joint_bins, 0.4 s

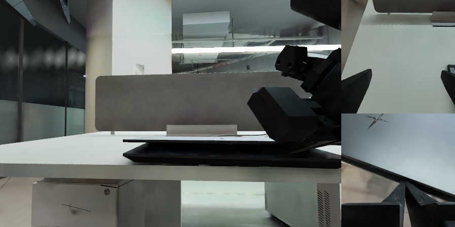R joints 45 64 9 9 22 19, 225 -175 39, 72 20 -66, 29 -96 2, 0. L joints -1 71 80 -48 1 0, 355 302 320, 78 -2 -63, -2 -100 1, 86. Camera -49 -17 77, 100 7 4, 7 -100 -1

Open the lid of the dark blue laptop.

128 125 127 129 129 127 0 128 128 128 128 128 128 255
